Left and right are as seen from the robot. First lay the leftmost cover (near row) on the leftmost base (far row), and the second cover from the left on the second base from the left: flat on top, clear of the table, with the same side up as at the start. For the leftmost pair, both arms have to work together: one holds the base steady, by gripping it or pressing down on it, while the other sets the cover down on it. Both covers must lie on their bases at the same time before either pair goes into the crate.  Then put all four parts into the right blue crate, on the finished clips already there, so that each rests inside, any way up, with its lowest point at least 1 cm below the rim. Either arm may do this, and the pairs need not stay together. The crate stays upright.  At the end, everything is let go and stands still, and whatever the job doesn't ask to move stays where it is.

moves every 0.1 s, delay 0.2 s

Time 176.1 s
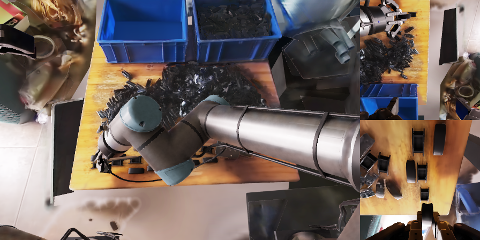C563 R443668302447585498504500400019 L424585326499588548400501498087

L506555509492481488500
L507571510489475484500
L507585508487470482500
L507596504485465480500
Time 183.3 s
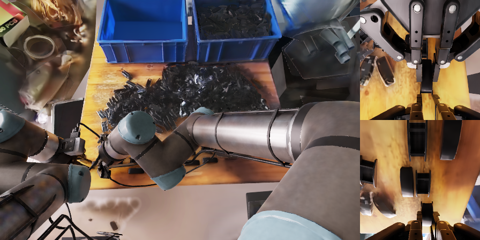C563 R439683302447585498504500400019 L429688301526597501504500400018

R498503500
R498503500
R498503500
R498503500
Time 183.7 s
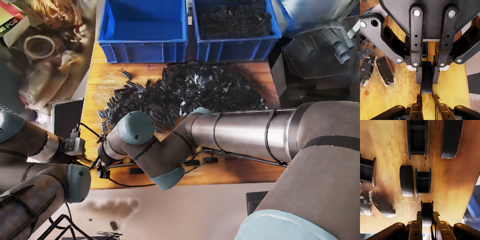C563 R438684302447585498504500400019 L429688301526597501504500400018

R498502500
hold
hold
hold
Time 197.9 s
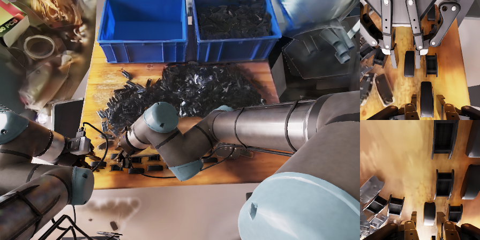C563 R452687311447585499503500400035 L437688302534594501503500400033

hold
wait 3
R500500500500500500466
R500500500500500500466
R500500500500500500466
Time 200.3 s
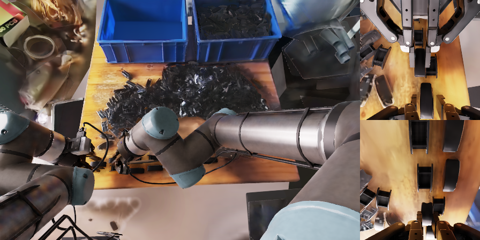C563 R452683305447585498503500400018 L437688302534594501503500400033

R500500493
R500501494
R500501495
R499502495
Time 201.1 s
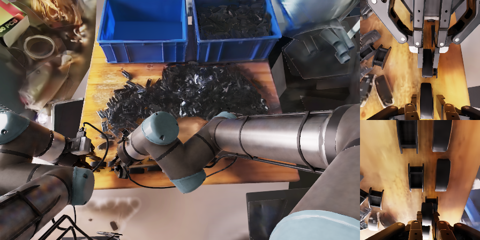C563 R452683302447585498503500400019 L437688302534594501503500400033

R500503496
R500504496
R500504495
R500504495
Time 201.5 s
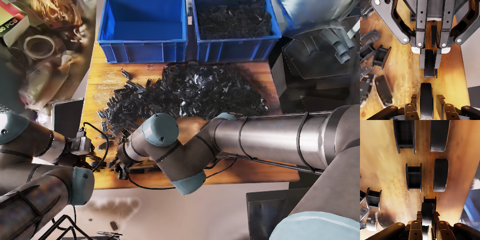C563 R452683301447585499503500400019 L437688302534594501503500400033

R500503496
R500502497
R499502498
R499501499
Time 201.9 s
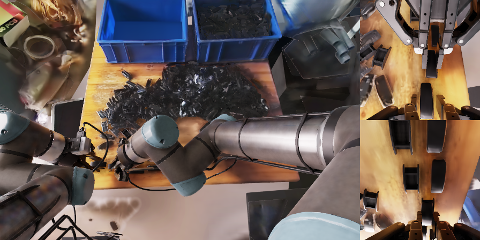C563 R452684300447585499503500400019 L437688302534594501503500400033

R499501499
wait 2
R500500500500499500516
R500500500500499500516
R500501500500499500516
R500502500500499500516
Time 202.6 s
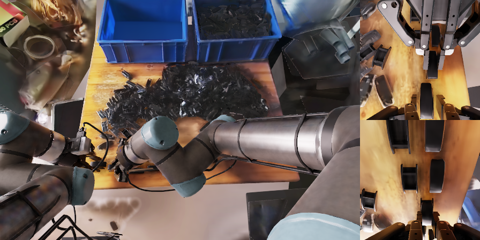C563 R451684300447585499503500400019 L437688302534594501503500400033

R500503500500500500512
R500503501
R500503501
R500503501
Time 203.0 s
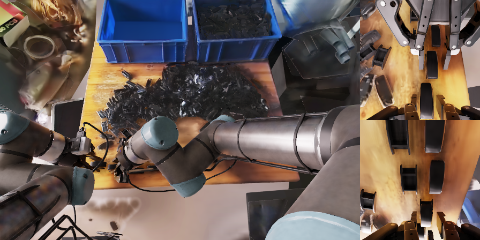C563 R452685300447585498503500400035 L437688302534594501503500400033

R500504501
R500504501
R500504500
R500504500
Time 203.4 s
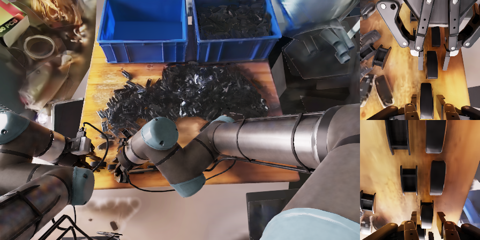C563 R451686300447585498503500400035 L437688302534594501503500400033

R500504500
R500503500
R500502500
hold
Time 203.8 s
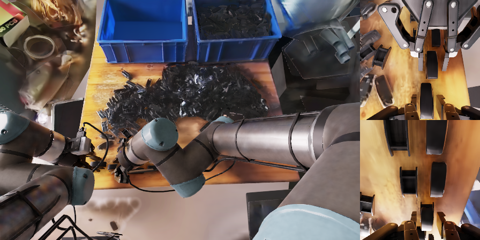C563 R451687300447585498503500400035 L437688302534594501503500400033

hold
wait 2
R501500500500500500466 L500500500500500500466
R501500500500500500466 L500500500500500500466
R500500500500500500466 L500500500500500500466
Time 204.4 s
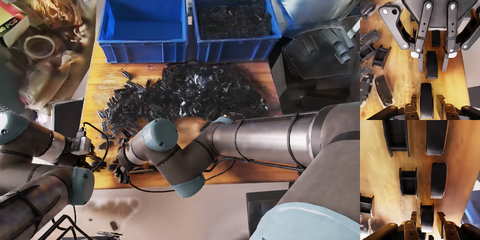C563 R451687300447585498503500400035 L437688302534594501503500400033

hold
R500499501500500500478 L500500500500500500475
R500499501500500500481 L500499500500500500481
R500492501500500500481 L498494500500500500481
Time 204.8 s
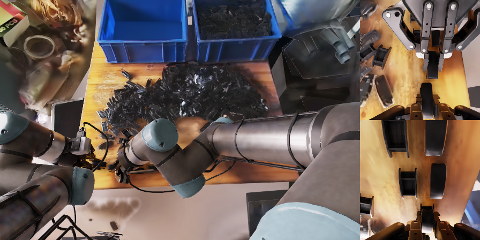C563 R451687300447585498503500400019 L437688302534594501503500400019

R500486501500500500481 L496488499500500500481
R507477510 L501480506
R515470518 L506473514500498500490
R517471521 L510474517
R518474521 L513477518
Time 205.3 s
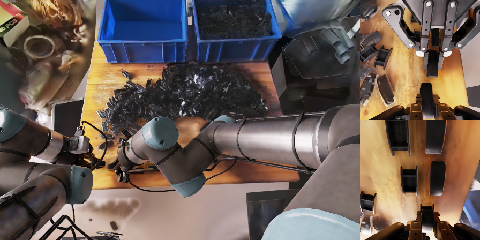C563 R452685300447585498503500400019 L437686302534594501503500400019

R517479520 L513481517500498500490
R515482518 L513484517
R514484517 L513486516500498500490
R514485517 L513487516
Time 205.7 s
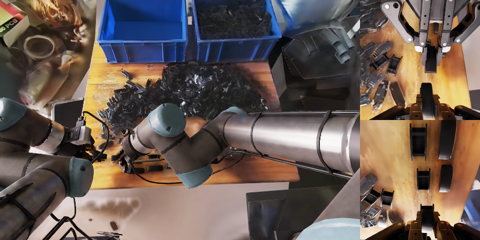C563 R456678305447585498503500400019 L439680306534594502505500400019

R514486517 L513487515500497500490
R511488514 L511490512
R520480524 L519482523500496500490
R529471534 L528473533500495500490
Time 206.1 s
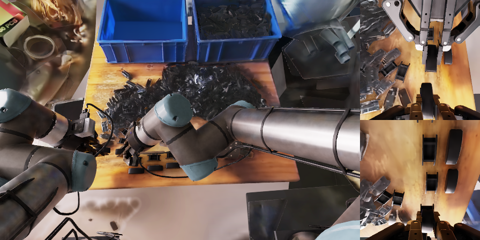C563 R460675309447585498503500400019 L442677310534594502507500400019

R538462545 L536465544500494500490
R545455552 L542459551500493500490
R548452556 L546457554500492500490
R550450558 L547455556500492500490
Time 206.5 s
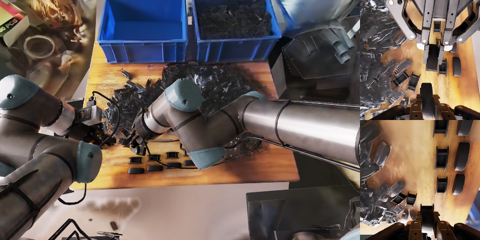C563 R466669317447585498503500400019 L448671317534594504511500401019

R538462544 L537466542499494500490
R539462545 L537466543499494500490
R540461546 L538465544499494500490
R544457551 L541461549500493500490
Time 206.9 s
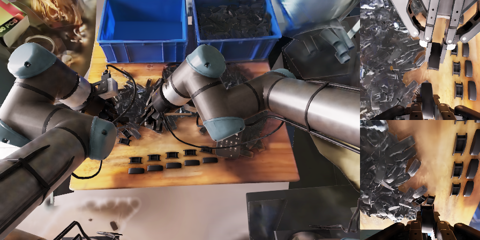C563 R477658330447585498503500400019 L459661330534594506517500401019

R547453555500499500490 L544458553500492500490
R549451557 L546456555500492500490
R550450558 L547455556500492500490
R538461544 L537466543500494500490
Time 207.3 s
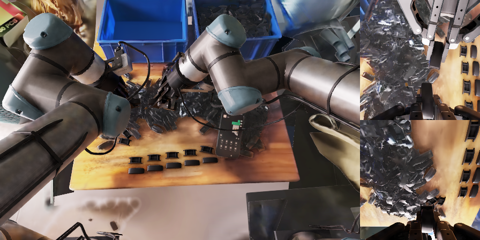C563 R487649341447585498503500400019 L468651341533594508522500403019

R539461544 L537466543500494500490
R540460546 L538465544499494500490
R535465540 L533470539499495500490
R529471534 L528475532499495500490
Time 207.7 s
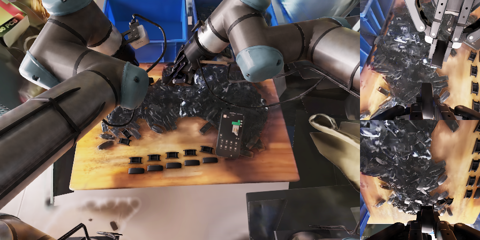C563 R498638354447585498504500400019 L478642353533594510528500404019

R523478526 L522481525500496500490
R518483521 L517485520500497500490
R516485519 L515487517
R515487517 L514488516500498501490
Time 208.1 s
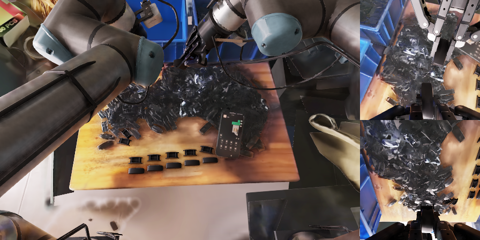C563 R505631362447585498504500400019 L485635362533594511532500405019

R514487516 L513489515
R512489514 L511491513500498501490
R510490513 L510492512
R509491512 L509493511
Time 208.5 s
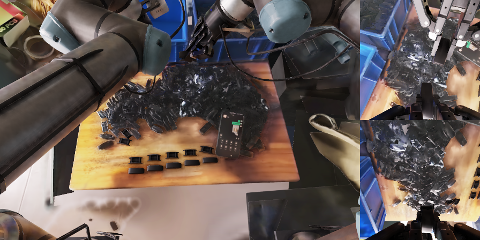C563 R509627366447585498504500400019 L488632366532594512534500406019

R509492511 L509493510499498500490
R508492511 L508494509
R508493510 L508494508
R507493509 L507495507
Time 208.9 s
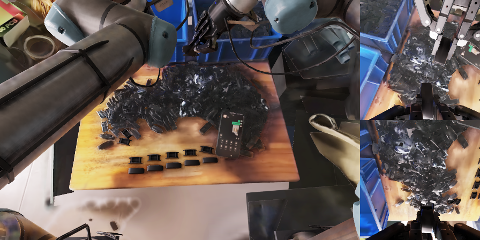C563 R511625369447585498504500400019 L490630368532594512535500406019

R507494508 L507495507
R506495507 L506496506
R505495507 L506497506
R505496506 L505497505500499500490
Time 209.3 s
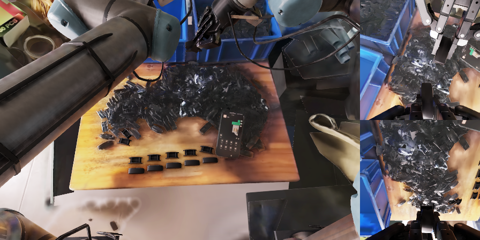C563 R513623371447585498504500400019 L492628370532594512536500407019

R504496506 L505498504
R503497504 L504499503
R503498504 L503499503
R503498504 L503499503
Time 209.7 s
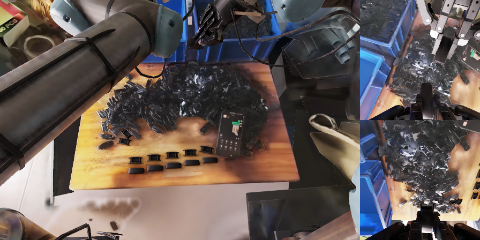C563 R514622373447585498504500400019 L493627371532594512536500407019

R503498504 L503499503
R503498503 L503499503
R503498503 L503499503
R502498503 L503499503
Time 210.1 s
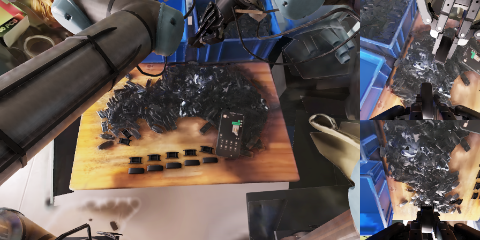C563 R515622373447585498504500400019 L494626372532594513537500407019

R502498503 L503499502
R502498503 L503499502
R502498503 L503499502
R502498503 L503500502500499500490
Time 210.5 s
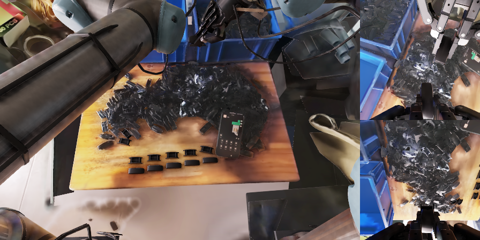C563 R515621374447585498504500400019 L494626373532594513537500407019

R502498504 L503500502
R502498504 L503500503
R502498503 L503499503
R502499503 L502499502
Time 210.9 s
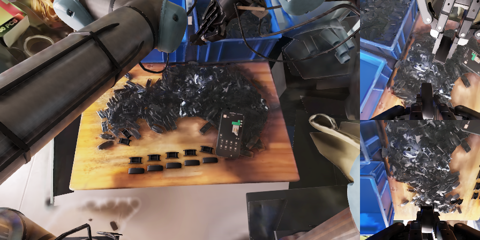C563 R516620375447585498504500400019 L495625373532594513537500407019

R502499502 L502500501
hold
hold
hold
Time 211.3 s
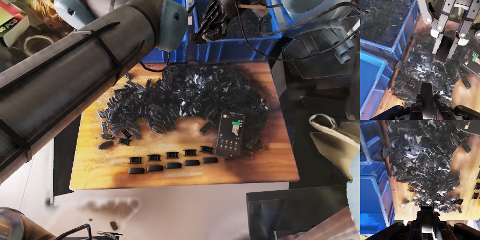C563 R516620375447585498504500400019 L495625374532594513538500407019

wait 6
R504503509
R516510534
R536523569
R560540605
R554537592
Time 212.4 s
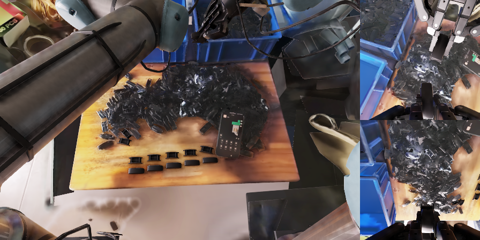C563 R518621378447585498504500400019 L495625374532594513538500407019

R574553610500499499490
R558543581
R579560595
R562548571
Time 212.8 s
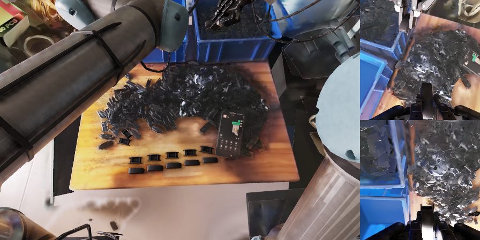C563 R531630402447585498504500400019 L495625374532594513538500407019

R581565581
R563551560
R576563565
R578566560500500501490
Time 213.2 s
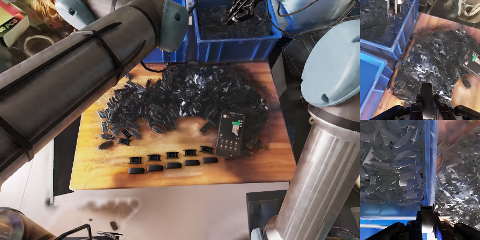C563 R548643421448585497505500400019 L495625374532594513538500407019

R570560550
R552545535
R533529520
R517516510
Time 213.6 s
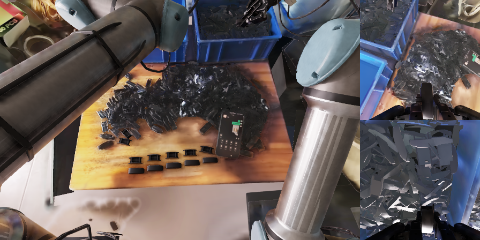C563 R566657436447585497505500400019 L495625374532594513538500407019

R508508505
R504504502
R502502501
hold
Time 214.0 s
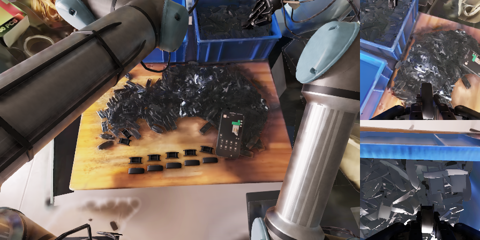C563 R572662439447585497505500400019 L495625374532594513538500407019

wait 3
L503500506
L512502521500497500490
L527506543500495500490
L544515567499492501490
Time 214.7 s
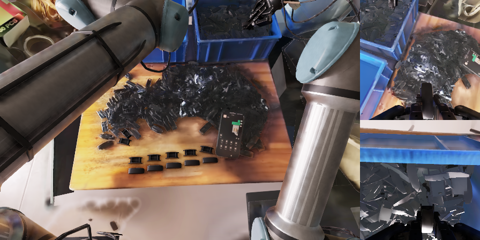C563 R572663440447585497505500400019 L496625374532594513538500407019

L561524589499489501490
L576537606499487501490
L562534585499489501490
L569545590499488500490
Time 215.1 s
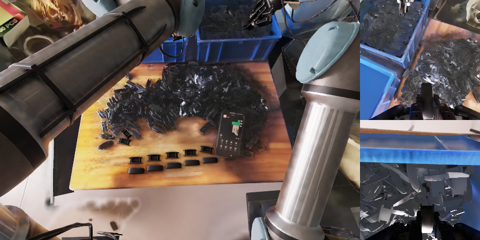C563 R572663440447585497505500400019 L505627388531594515543500410019

L573557590500488500490
L559549571500490500490
L563560573500489500490
L563567569500489500490
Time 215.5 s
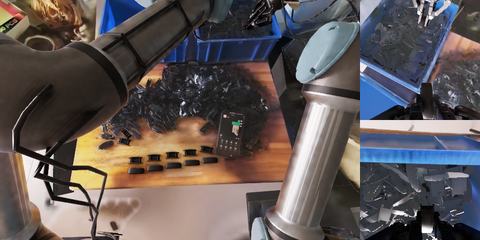C563 R572663440447585497505500400019 L521637411529594517552500414019

L563572565500489500490
L557570556500489500490
L545558542500492500490
L530541527500494500490
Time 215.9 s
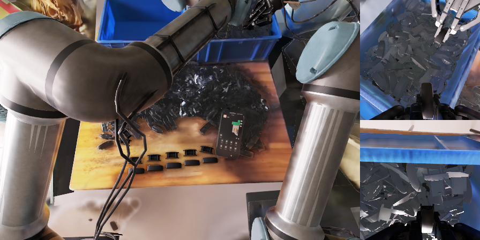C563 R572663440447585497505500400019 L536652428527594520559500420019

L518526515500497500490
L510515507
L505508503
L503505501
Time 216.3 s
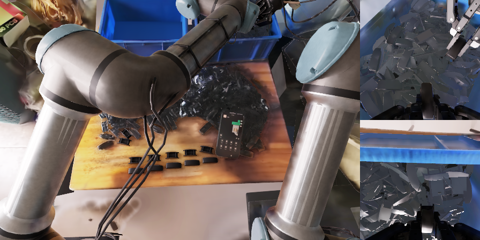C563 R572663440447585497505500400019 L545662436526594522564500423019

L502504500
L501503500
L501502500
hold
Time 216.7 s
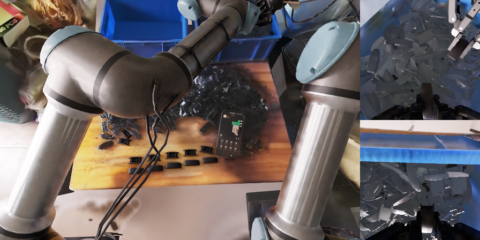C563 R572663440447585497505500400019 L545663436526594522564500423019

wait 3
R500501500 L499500499
R500502500 L499501499
R500503500 L499502499
R500504500 L499503500
R500505500 L500503500
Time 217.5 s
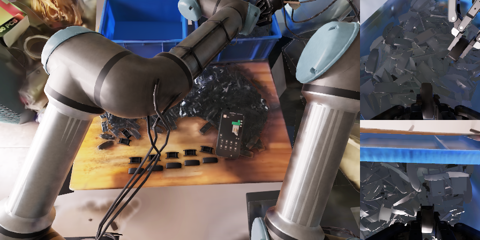C563 R572663440447585497505500400019 L546664436526594522564500423019

R499506499 L500503500
R499506499 L500503500
R499507499 L500504500
R499507499 L500504500
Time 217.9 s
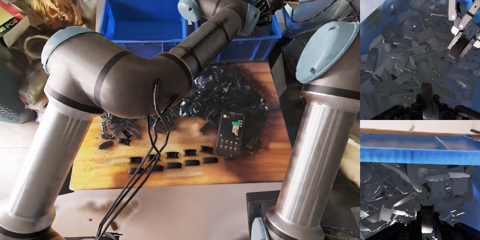C563 R572663440447585498505500400019 L546665436526594522564500423019

R500507499 L500505500
R500507499 L500506500
R500506499 L500505500
R500506499 L500505500
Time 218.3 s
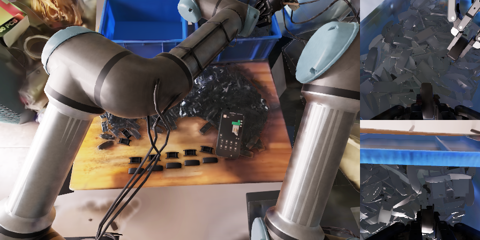C563 R572664440447585498505500400019 L546665436526594522564500423019

R500506499 L500505500
R500506499 L500505500
R500505500 L500504500
R500505500 L500504500
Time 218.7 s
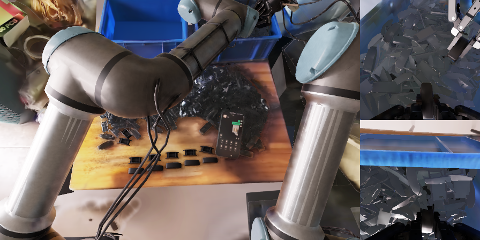C563 R572665440447585498505500400019 L546666436526594522564500423019

R500506500 L500504500
R500506500 L500505500
R500505499 L500504500
R500505499 L499505500
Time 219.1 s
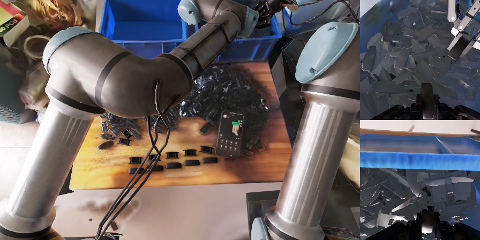C563 R572666440447585498505500400019 L546667436526594522564500423019

R500500500 L500500500
hold
L500499500
L500498500
hold
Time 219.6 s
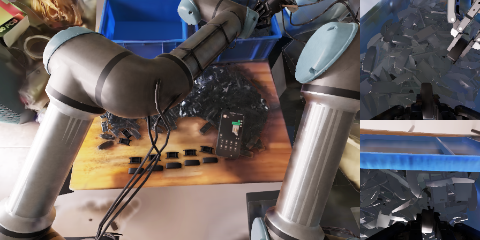C563 R572666440447585498505500400019 L546667437526594522564500423019

hold
hold
R500501499500500500525 L500499500500500500525
R500500499500500500525 L500499500500500500525
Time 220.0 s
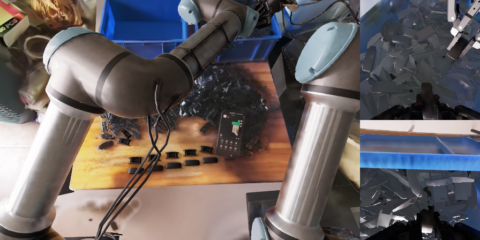C563 R572666440447585497505500400019 L546667436526594522564500423019

R500495499500500500525 L500494500500500500525
R500489500500500500525 L500489500500500500525
R500477500501500500519 L500477500501500500524
R500465500501500500505 L500466500501500500507
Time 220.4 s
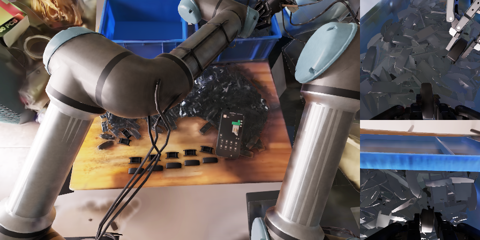C563 R572666440447585497505500400033 L546667436526594522564500423028

R500456501 L500456500
R500451501 L500450500
R500455501 L500454500
R500460501 L500460500
